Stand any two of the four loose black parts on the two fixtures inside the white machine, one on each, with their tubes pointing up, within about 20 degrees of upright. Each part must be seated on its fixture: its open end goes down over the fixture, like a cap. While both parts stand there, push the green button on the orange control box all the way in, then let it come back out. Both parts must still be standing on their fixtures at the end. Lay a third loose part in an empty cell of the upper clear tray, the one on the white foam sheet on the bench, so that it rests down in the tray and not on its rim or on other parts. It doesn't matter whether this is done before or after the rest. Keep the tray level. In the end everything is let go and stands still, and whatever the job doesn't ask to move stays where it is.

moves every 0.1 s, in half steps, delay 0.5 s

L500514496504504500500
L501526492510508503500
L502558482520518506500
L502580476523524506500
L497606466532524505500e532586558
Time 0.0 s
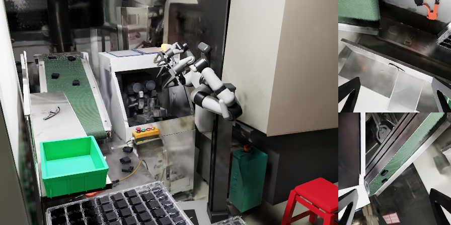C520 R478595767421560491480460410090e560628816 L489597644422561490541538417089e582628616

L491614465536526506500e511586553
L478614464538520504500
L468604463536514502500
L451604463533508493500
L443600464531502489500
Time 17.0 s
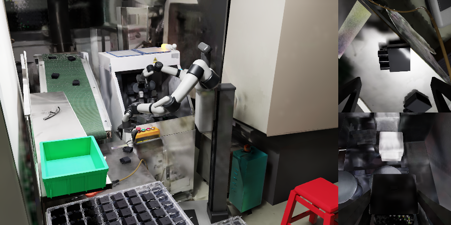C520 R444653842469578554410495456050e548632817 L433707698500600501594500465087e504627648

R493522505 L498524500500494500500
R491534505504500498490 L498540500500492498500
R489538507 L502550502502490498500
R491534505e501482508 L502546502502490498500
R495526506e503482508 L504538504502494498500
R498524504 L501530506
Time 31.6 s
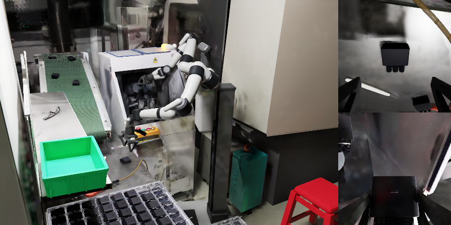C520 R443643821418548530458483411050e542557805 L438705664485599491554501416087e518624626

R551530557490532483490
R536524538491522487490
R527518531495518491490
R515512514496508496490
R506506505
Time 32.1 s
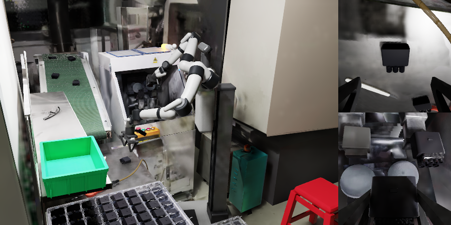C520 R462653849456572554417491445049e545556804 L438705664485599491555501416087e518624626

hold
R502500504
hold
hold
hold
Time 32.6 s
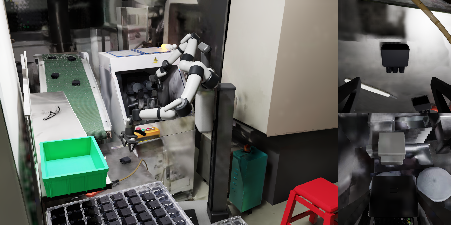C520 R469657856471578556409495459049e544558806 L438705664486599491555500416087e518624626

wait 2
R500514502504502500490 L496512500
R500528502508502501490 L494524497
R498536498 L494538499
R499534492 L492542503
R498528496 L491538505
R498526500 L491532507
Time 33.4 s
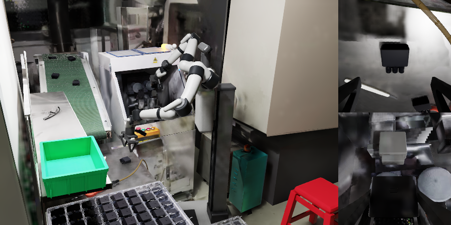C520 R469657857471578556409495459049e544558806 L438706663486599490555500416087e518625627

R498526500 L491524507
R498528500 L493522505
R498516498 L495522506
R496506498 L495524506
L495522508
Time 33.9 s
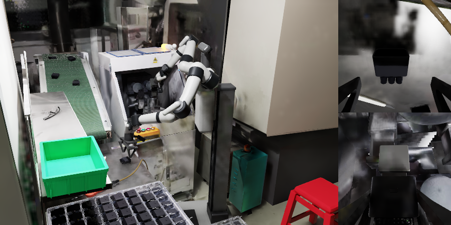C520 R469664857471576558408496460049e541562808 L436715661486598489556498417087e516629630

L495520508
R496500498 L495510508e501516508
R496500498 L495502506e504512502
L499500506
L501498508
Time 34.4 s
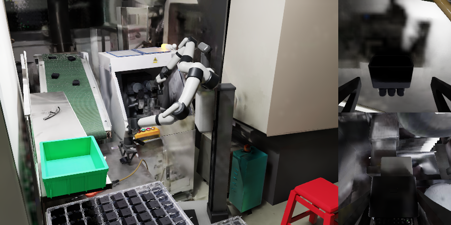C520 R470668857472576558408496461049e540565810 L435721661486598489556498417087e515632633

L499498506
L499496506
L500498504
hold
hold
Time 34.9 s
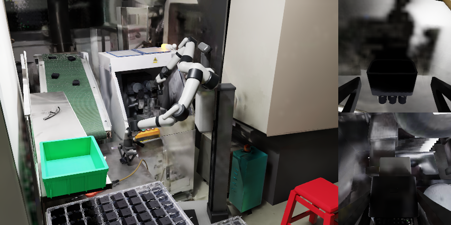C520 R469668857472576558408496460049e540565810 L434723661486598490556500417087e515634635

hold
R500508500 L500500500500500500492
R500516498 L498500502500500500492
R500524496 L498500502500500500485
R502524496 L498500502500500500485
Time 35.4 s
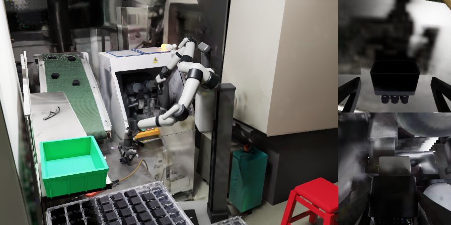C520 R469668857472576558408496460049e540565810 L434723661486599490555500417087e515634635

R502518498 L500500498500500500485
R502510498 L500500496500500500485
R502504498 L500500498500500500485
R502504498 L498500500500500500485
R502504498 L498500498500500500485
R502504498 L500502498500500500492
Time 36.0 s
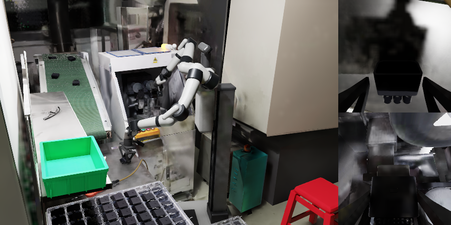C520 R469671857471576559408496460049e539567811 L434723662486599491555500417064e515634635

R502504498 L502502500500500500492
L502502500498500500492
hold
R500502498500500500520 L500484500
R500502498500500500520 L500470500
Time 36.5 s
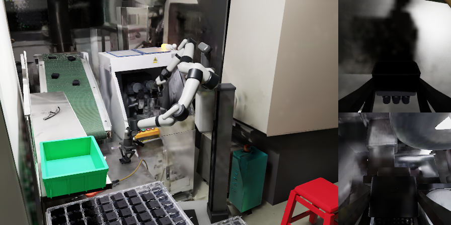C520 R469672857471576559408496460049e539568811 L434723662486599491555500417049e515634635

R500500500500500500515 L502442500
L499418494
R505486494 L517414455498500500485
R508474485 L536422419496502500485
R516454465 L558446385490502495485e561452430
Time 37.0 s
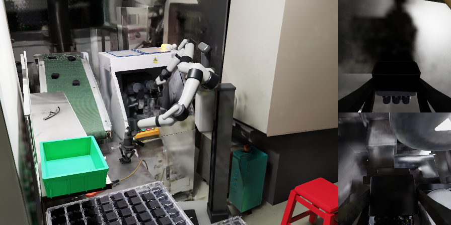C520 R469672857471576558408496460060e539568811 L435722662486599490555500416049e515633634

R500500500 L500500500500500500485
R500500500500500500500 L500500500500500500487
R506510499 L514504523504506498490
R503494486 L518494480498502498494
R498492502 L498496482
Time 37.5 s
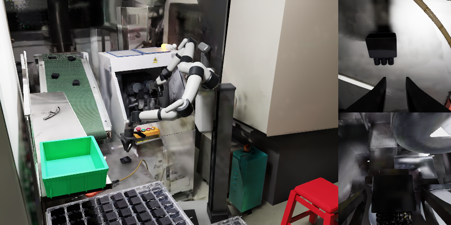C520 R470670854471576558409497459068e539566810 L438704653485598490553499415023e520624624

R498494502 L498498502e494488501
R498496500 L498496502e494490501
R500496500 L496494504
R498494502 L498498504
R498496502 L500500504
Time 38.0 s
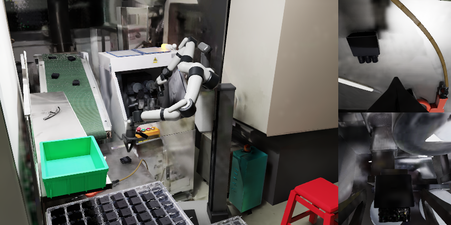C520 R471670853472577558409497460068e540565810 L441704650486598488552497415000e524623621

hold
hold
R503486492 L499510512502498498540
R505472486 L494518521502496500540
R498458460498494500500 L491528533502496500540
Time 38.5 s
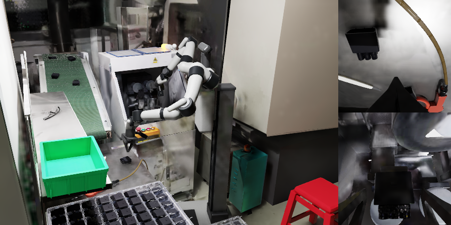C520 R471670853472576558409497460068e540564809 L440703649485598488552497415000e523622621

R498458438498488498500 L490536537500496498540
R480472401492478495500 L492544537500494498540
R470488382491470491500 L492544539500494498531
R457504371489466489500 L495542528498496498515
R457516369489464489500 L496540518498498498505
R461532367487464487500 L497536506
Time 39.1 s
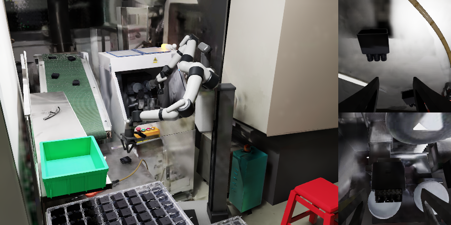C520 R470664848470577557410496457068e542560807 L437705654485598490554500416049e521625624

R467544366485464484500 L498534500e498526516
R473562371486466482500e467582547 L498532498e501526514
R477572373486468480500e463604553 L500532496
R480586375484470480500 L500530498
R481590390486472482500 L498526498
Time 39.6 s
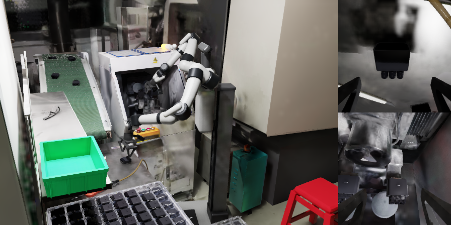C520 R461662819463583541424499435068e543560807 L435714661486598490557500418087e518632630

R497604405486476479500 L498516498
R503606414486478480500 L500508500
R503592434489484485500 L500504498
R505580446491488487500 L500502496
R502556464493494491500 L500502496
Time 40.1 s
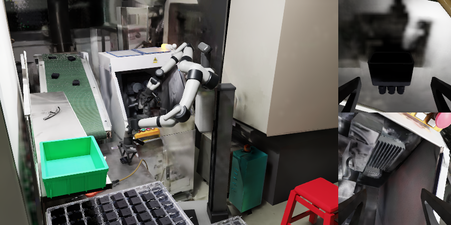C520 R454677788468592522446501416068e535581816 L435721661486598489558499418087e517636633

R498540476495496493500 L500502496
R501520488
R500508496
hold
hold
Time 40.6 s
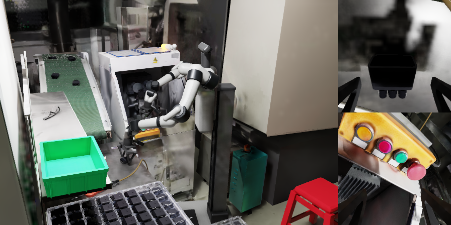C520 R455699771479597509461500408068e530613819 L434722661486598490558500418087e517636634

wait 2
R498510502502500500460 L501502508500500500460
R494520503502502500460 L502504516500500500460
R494526501500502498460 L503504514500500500460
R494528499498500498466 L501500508500500500460
R494528501498500500482 L503500506498500500460
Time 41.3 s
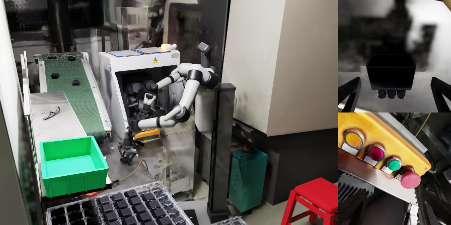C520 R455702769481598507462499407068e530620817 L434722661486598489557499418087e517636634

R492528501 L503500506498500500460
R494532497 L504500504498500500460
R494532495
R498538496
R500544496
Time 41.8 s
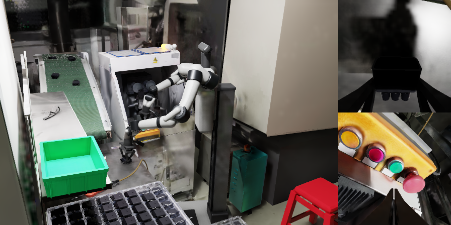C520 R453707771481598509461501408001e529624816 L434723662486598490558500418049e517637634

R505538494
R505528492
R501518494e505524490
R500516498e505524490
R502518496
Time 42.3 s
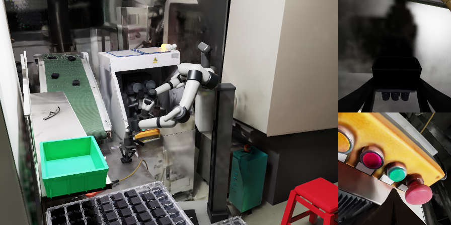C520 R451714772480598509461501408000e529630813 L435723663486598489558499418049e517637635

R502520498
R502520498
R502520498
R502520498
R502520498
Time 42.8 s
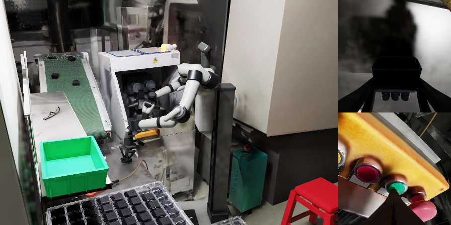C520 R452719771481598509463501407000e530635812 L435723663486598489558499418049e517637635

R502520498
R502520498
R502520498
R502520498
R502520498
R502520498
R502520498
R502520498
R502520498
R502506498 L500486500
R502490498 L500472500
R502458498 L500442496
R502428498 L499418490
R496416502 L511410453498502500490
R489416505 L528418416496504500490
R494438503e501466512 L550442380492504497490e557450429
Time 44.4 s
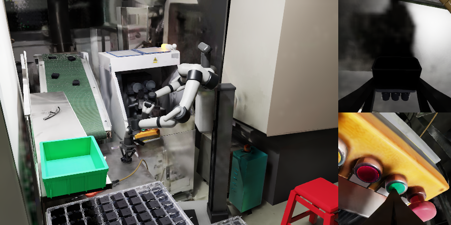C520 R452719771481598509463501407000e530635811 L435722663485598489557499418049e517637634

R498454502e501478508 L557452373492502495490e565452436
R502480498 L560462379494504495490
R508498497 L566470382495506493490
R502502496 L562468384496506496490
R502500496 L556462383494504499490
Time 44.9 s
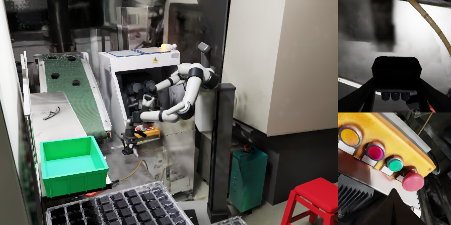C520 R452704771481598508462500408000e529625816 L440704655486598489555498417049e523627623

L556468383494504499490e555452471
L560476383496506498490e551460477
L566490382496504496490
L572496383495506493490
L564496378494504495490
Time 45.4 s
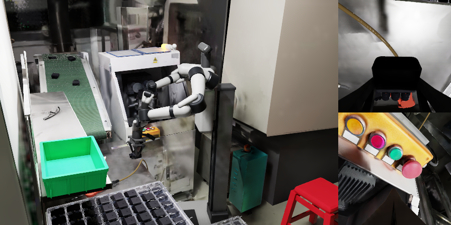C520 R451699771480598509461500408000e530622817 L455696626490598483551490414049e537613611

L561494375492504497490
L558504387494504495490
L558512399497504494490e515504493
L547512416498504498490
L545518432498502496490
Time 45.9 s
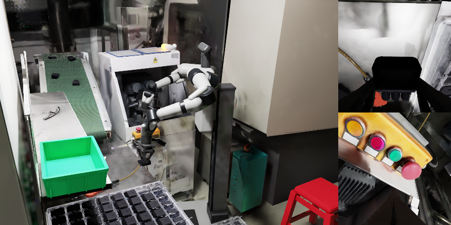C520 R452699771481598508461500408000e530622817 L469692598491597479546486412049e547603606

Re494490499 L537518453
Re494490499 L517508468500500500490
R496498504 L501500488
R491496505 L499498494
R496498504 L498498498
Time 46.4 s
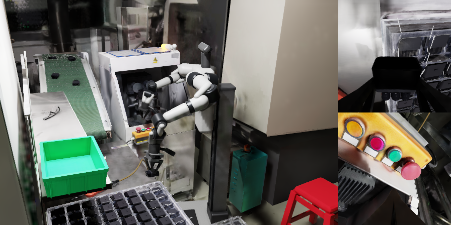C520 R452699771481598508461500408000e530622817 L481693573492596474541480411049e551600605

L496496498
L496494498
L496496498
L496496498
hold
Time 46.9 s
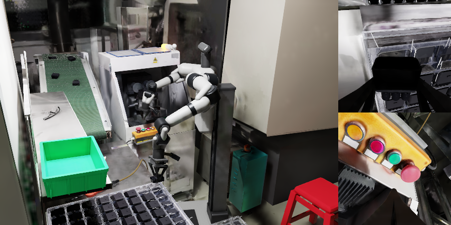C520 R453700770482598508462500408000e529621817 L486695568494596474540478411049e551602605

hold
hold
R502500500502500498540 L500506496
R500498498502500498540 L501514492500502500490
R500498498500500500540 L503524492
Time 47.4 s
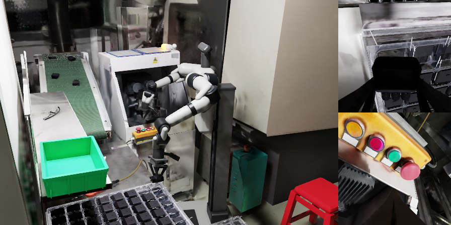C520 R452699770481598508462500408000e529621817 L485695567493596474541479411049e551602605

R500500498500500500525 L504532496504502498490
R502500498500500500512 L504532496
L502526496
L500524502
L498524502
L491520513
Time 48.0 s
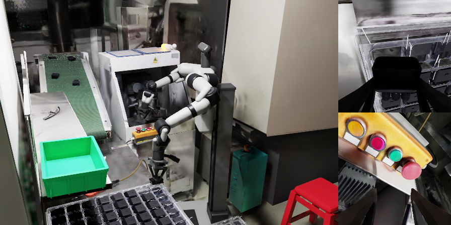C520 R452699771481598509462501408046e529621817 L485697565492596473540478411049e551604605

L487514525
L487508525
L490504523
L493506513506502503490
L497510508514502505490
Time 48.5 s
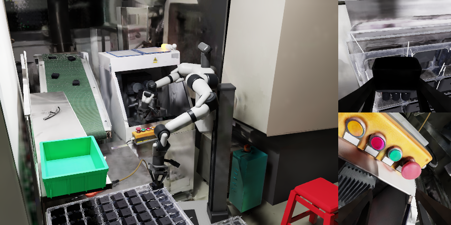C520 R452699771481598509461501408054e529621817 L485702563493596474540479411049e550610605

L499514508523502508490
L500514504525500511490
L499512506516500506490
L499508508506500501490
L497504508
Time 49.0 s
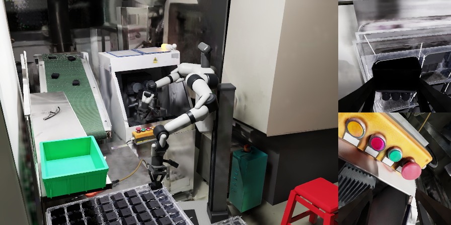C520 R452699771481598508461501408054e529621817 L484704565492597476540481410049e550613606

L497502508
L497502508
L497502506
L500502504
L497502506
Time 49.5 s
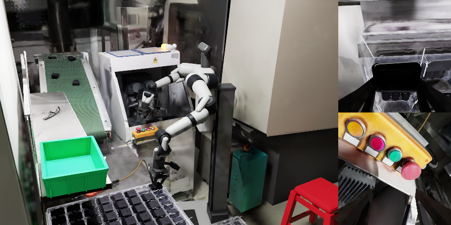C520 R452699771481598508461501408054e529621817 L484705565488598487540493409049e549616606

L498502504
L498500504
hold
L498500504
L498500504
L498500504
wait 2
L498500502502500502514
L498500502502500502514
L500500504502500500513
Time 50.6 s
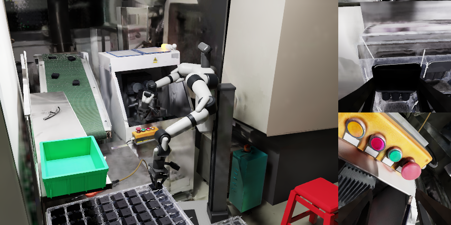C520 R452699771481598508461501408054e529621817 L484706565488598487540493409049e549616606

L505500494
L505500492
L505500492
L505500494
L502500496
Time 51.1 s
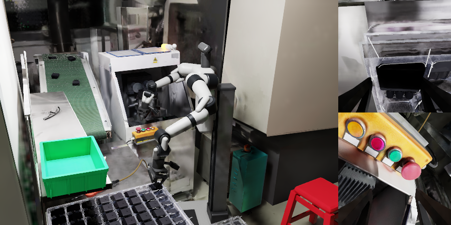C520 R452699771481598508461501408054e529621817 L483706567487598488540494409060e549616606

L502500496
L502486498
L504472498
L504444498
L506426499
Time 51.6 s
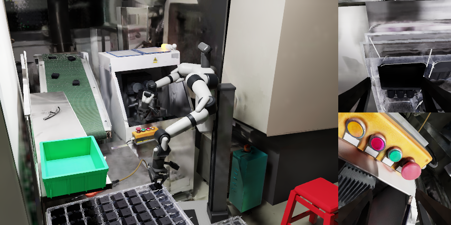C520 R452699771481598508461501408054e529621817 L483706567487599488540494409062e549616606

L511422495
L511428493
L505442494
L501454494
L502478496
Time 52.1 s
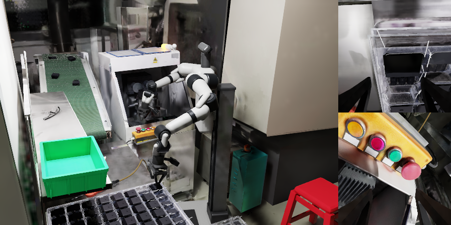C520 R452699771481598508461501408054e529621817 L483699568487599490540496409062e550610605

L502492498
hold
hold
hold
hold
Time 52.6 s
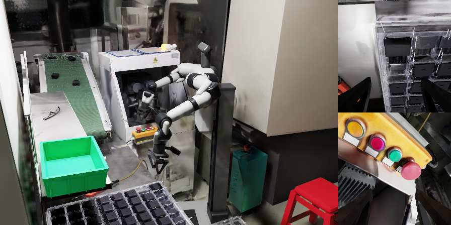C520 R452699771481598508461501408054e529621817 L485685567487599489540495409062e552597605

hold
hold
hold
hold
hold
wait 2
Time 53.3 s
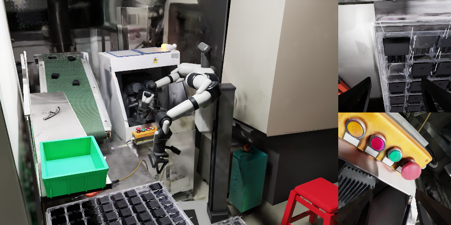C520 R452699771481598508461501408054e529621817 L485685567487599488540494409062e552596605

hold
hold
hold
hold
hold
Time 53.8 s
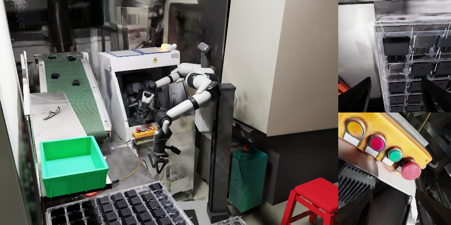C520 R452699771481598508461501408054e529621817 L485685567487599488540494409062e552596605

done
